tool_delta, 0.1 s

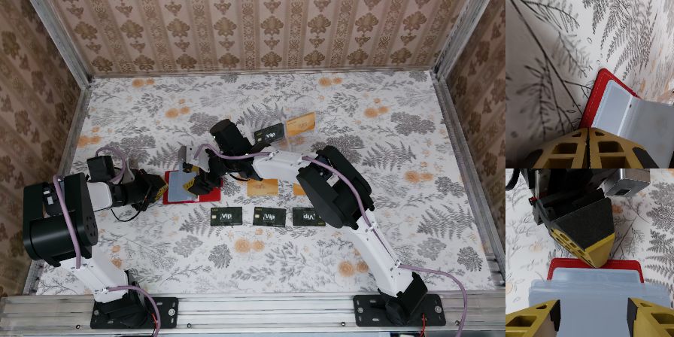R -202 895 496, -87 49 -6, -8 -1 100, 46. L -278 933 492, 59 62 51, 49 -78 39, 0. Camera 947, -3 86 50, 100 3 0

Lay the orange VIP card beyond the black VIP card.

R488502518498498503499 L496494501503498499501
